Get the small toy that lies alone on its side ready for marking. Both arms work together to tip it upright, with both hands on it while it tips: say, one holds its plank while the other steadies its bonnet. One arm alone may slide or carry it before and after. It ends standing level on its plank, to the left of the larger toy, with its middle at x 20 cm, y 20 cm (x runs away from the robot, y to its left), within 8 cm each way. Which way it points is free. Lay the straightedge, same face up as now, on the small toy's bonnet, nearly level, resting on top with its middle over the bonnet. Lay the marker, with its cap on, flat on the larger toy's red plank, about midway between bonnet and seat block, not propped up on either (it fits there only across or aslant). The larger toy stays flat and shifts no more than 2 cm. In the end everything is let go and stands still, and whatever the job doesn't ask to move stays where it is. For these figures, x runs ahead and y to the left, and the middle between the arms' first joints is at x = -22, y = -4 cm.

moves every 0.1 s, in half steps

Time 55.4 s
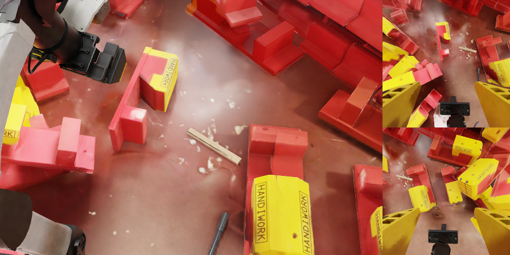C555 R600633321516588545594500466094 L459634377520587545593497464094

R490508510505492503495 L502524518500498500495
R478518519509484504495 L501548534498498500495
R467522528513476505494 L502568545496496501494
R465508520513478505494 L501554534496496501494
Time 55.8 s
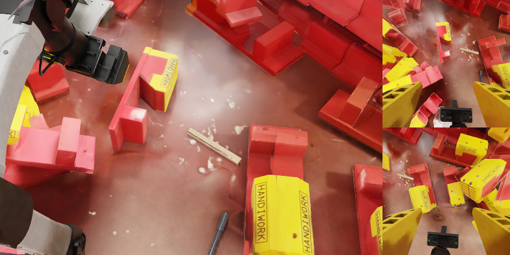C555 R599638324512588546596503471086 L459641383520587544593497464087

R460502521516476507494 L499556535496494501494
R457504526520474506495 L501558541498494500494
R453510531520470508500 L500570547496492501494
R458506522516474507500 L499558533496494501494
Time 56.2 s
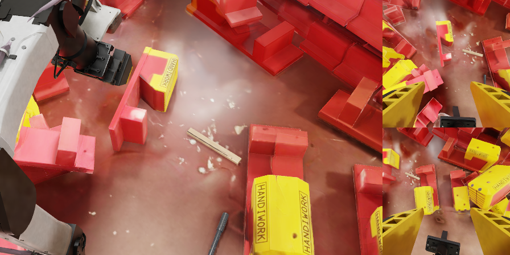C555 R595641327504585553598507481080 L460651390519588544594498465078

R458504523516474507500 L497556533496492501494
R455506526518472506500 L498558539498492500494
R451508529520470508500 L498570548496492501494
R458504522516474507500 L497560533494494501494
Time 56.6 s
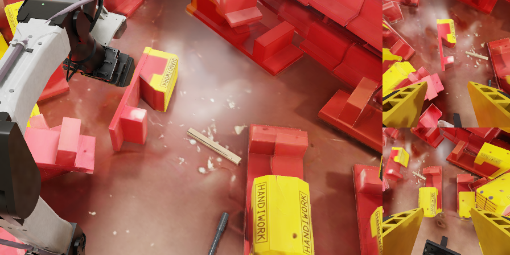C555 R591645331495581558599511493080 L461661397517588544594498467069

R456502522518474506500 L497558533496492501494
R455504526520472508500 L499558541498492500494
R451508527520468508500 L498572548496492501495
R457504520516474507500 L497562531494492499500
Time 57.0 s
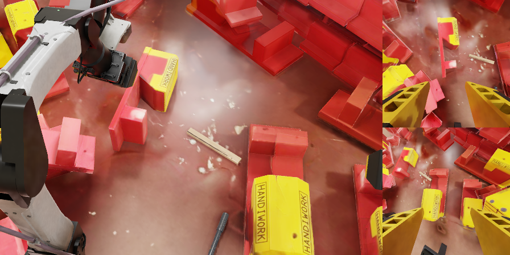C555 R586648335486577562599514505080 L461671404516589543595498469061

R455502520516472507500 L497560531496492499500
R454506524518472508500 L496558540498492500500
R449510528519468510500 L496572548496492501500
R455506520514474509500 L495562532494492501500
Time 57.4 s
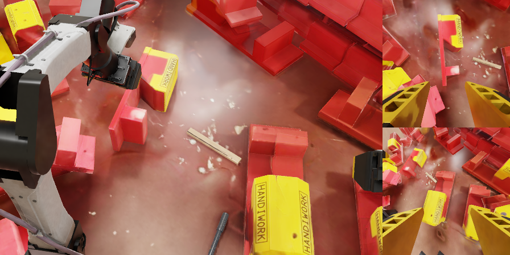C555 R582651339477572566597516517080 L462680411515589543595498470061

R456508522514474509500 L493560532496492501500
R457512526516472509500 L494560540498490500500
R451520527515468511500 L494574548498490500500
R457514520512474510500 L493560534496492501500
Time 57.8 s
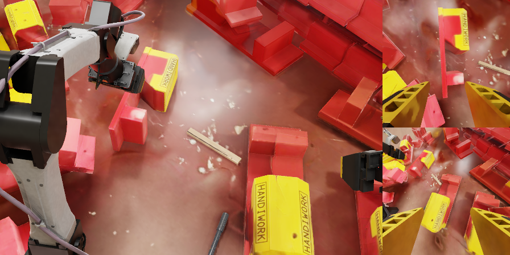C555 R577654343468567567594517529080 L462692417514590541596498472061

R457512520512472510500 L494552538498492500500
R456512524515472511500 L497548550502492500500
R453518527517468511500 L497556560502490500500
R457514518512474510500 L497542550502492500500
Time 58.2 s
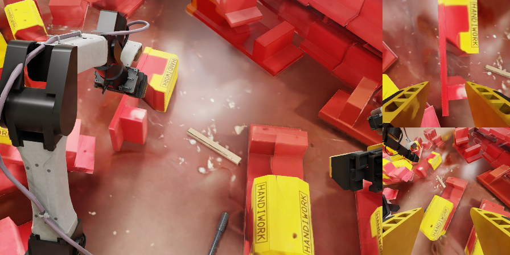C555 R574657347460562567591517539080 L462701421513591540597498474061

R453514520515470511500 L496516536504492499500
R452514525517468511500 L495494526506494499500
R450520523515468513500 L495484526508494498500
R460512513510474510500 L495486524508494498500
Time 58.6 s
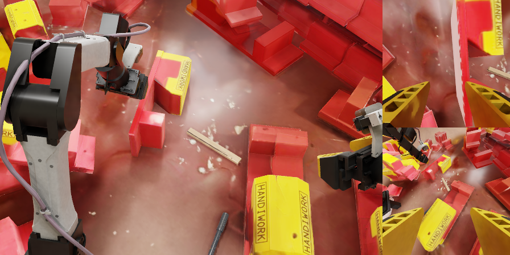C555 R569662351448556565584517552080 L462705423512591539597498475061

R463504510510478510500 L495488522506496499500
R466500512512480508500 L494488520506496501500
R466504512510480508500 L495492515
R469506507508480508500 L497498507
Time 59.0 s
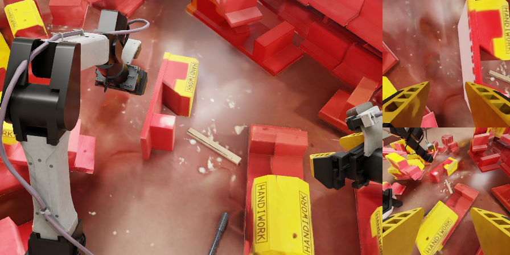C555 R566663353443552564580516558080 L462703425512590541597498476061

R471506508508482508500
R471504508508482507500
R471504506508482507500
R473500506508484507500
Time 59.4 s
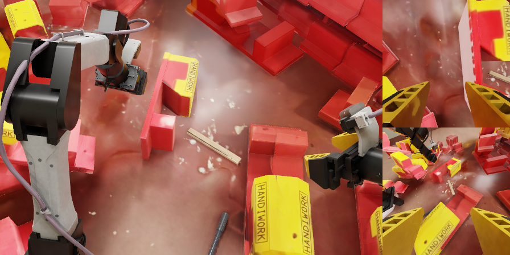C555 R563665355438550561576516563080 L461703426511590541597499477061

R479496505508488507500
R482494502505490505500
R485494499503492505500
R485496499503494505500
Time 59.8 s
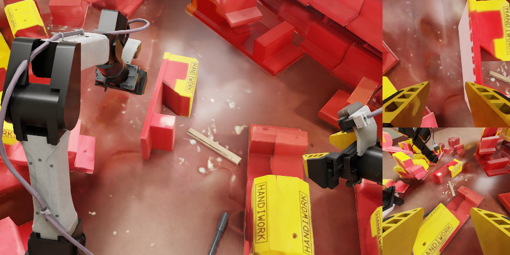C555 R563665355437548561575516565080 L461703426511590541597499477061

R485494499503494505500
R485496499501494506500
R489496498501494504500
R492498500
